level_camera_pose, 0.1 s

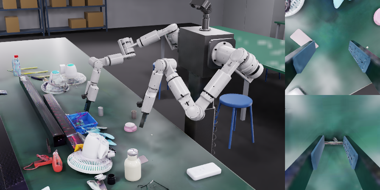R -376 866 2078, -29 95 -10, -34 0 94, 34. L 2 723 1573, -26 96 5, 18 0 98, 63. Camera 880, 0 34 94, 100 0 0
R406716769471595490466500594034 L500681643474596505518500598063

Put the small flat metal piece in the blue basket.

R406716769471595490466500594031
